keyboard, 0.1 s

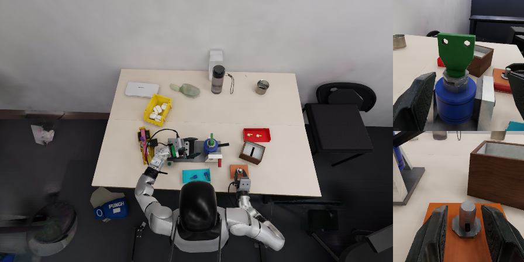R 210 1009 231, 0 16 99, 100 0 0, 33. L -8 896 327, 98 -1 20, 20 -2 -98, 70. Camera 1058, -1 91 41, 100 2 0

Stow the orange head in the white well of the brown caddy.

R> x29
